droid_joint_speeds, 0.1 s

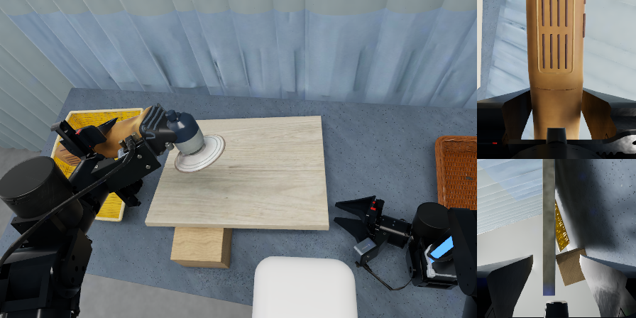R joints -3 135 41 73 -70 -95, 379 -104 96, 38 92 -13, -31 0 -95, 57. L joints 9 69 70 -21 12 75, 402 268 438, 93 -5 -35, 35 28 89, 49. Camera 139 -18 881, 43 18 -88, 6 -98 -17

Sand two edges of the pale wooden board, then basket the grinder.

[0.00, 0.00, 0.00, 0.00, 0.00, 0.00, 0.33, -0.30, -0.03, -0.26, 0.47, -0.07, 0.54, 0.93]
